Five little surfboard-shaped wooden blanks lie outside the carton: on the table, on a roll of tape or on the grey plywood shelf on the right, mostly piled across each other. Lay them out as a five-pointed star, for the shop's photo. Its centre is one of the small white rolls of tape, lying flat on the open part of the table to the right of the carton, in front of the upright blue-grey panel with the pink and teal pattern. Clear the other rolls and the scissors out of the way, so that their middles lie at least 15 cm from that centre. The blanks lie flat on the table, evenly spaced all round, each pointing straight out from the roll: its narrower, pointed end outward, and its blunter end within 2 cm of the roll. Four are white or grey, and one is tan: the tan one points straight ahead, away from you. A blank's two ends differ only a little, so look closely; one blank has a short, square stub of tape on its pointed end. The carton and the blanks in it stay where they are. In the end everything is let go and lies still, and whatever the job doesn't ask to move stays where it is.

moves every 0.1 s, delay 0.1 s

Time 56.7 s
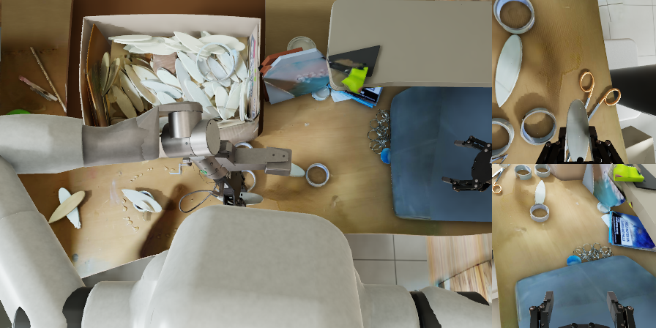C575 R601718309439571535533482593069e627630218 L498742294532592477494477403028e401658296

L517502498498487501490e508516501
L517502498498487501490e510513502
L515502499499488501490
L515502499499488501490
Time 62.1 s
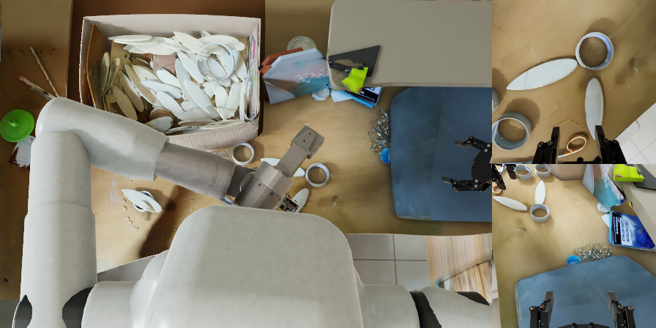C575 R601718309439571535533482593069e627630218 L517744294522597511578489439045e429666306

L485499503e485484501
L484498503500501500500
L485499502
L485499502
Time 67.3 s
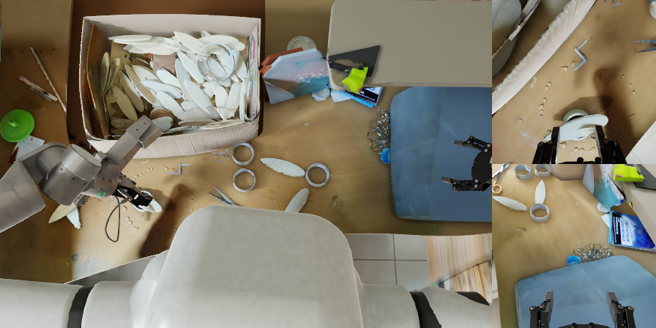C575 R601718309439571535533482593069e627630218 L441742297522597507575487436045e370646245

L485500499
L485500499
L484500499
L484500499500500501500
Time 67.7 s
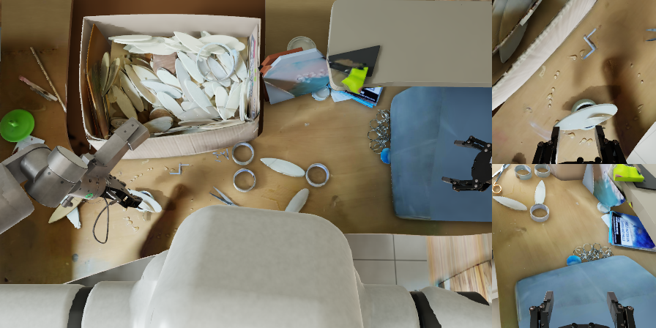C575 R601718309439571535533482593069e627630218 L435742297522597507575487435045e370645239

L485500499
L486500499
L485500499500500501500
L485500499
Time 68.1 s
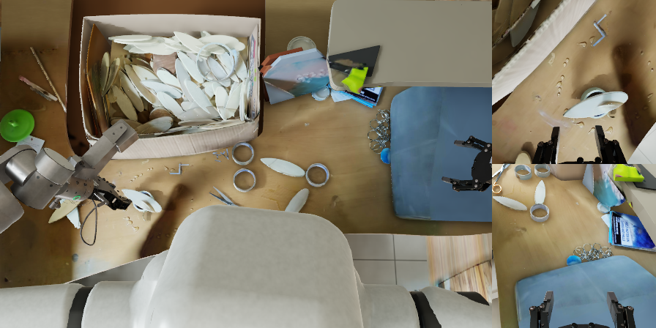C575 R601718309439571535533482593069e627630218 L429742296521597506575488435045e370644234

L485500499500500501500
L484500499
L485500499500500501500
L485500499500500502500e501491495
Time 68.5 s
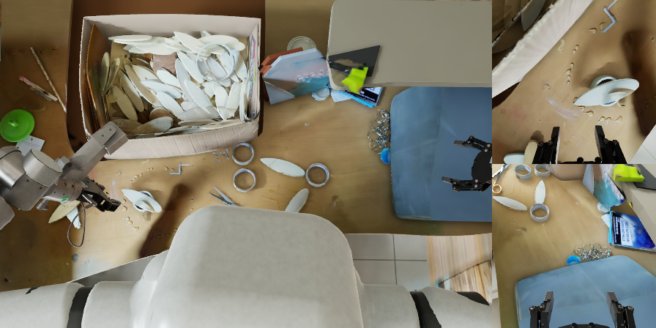C575 R601718309439571535533482593069e627630218 L423743295520598506574488434045e370643230

L485500499500500502500e501491496
L484502497500501502500
L485501498500501502500
L485500498500500503500
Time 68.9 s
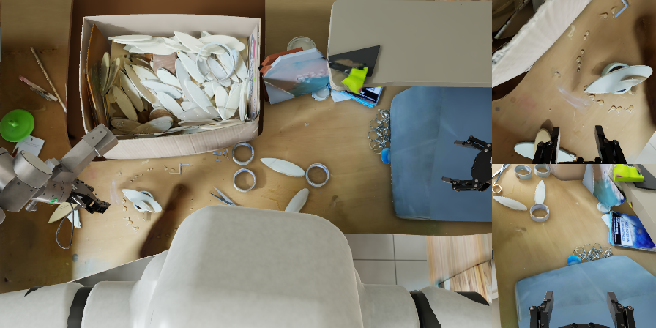C575 R601718309439571535533482593069e627630218 L418743294518598505574490433046e371641228

L485500499
L485501498499501503500
L484501499499501503500
L486500499500501503500
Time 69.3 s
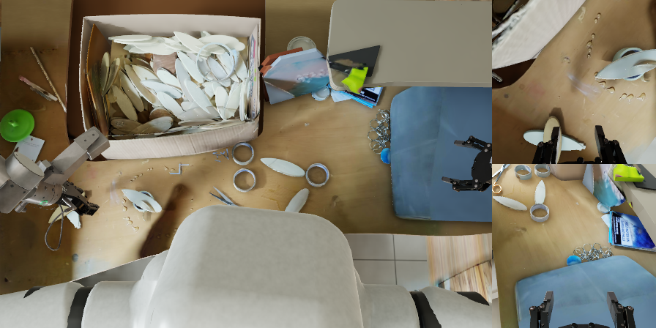C575 R601718309439571535533482593069e627630218 L412744293514599504573493432046e371640226

L490500500
L492501499500500502500e500494502
L490501499499500502500e500493503
L489502498499501503500
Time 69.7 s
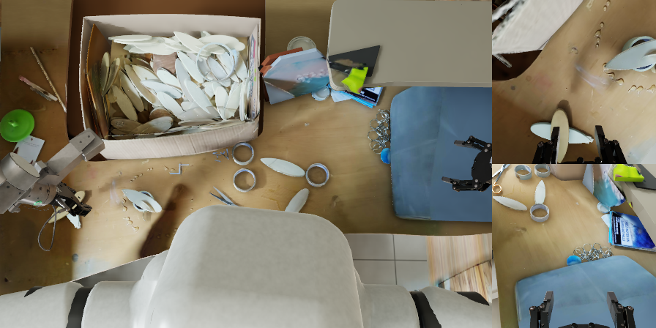C575 R601718309439571535533482593069e627630218 L408744292510599504573495431046e371638226

L491502500
L493501500500501502500
L492500500
L493500499499500502500
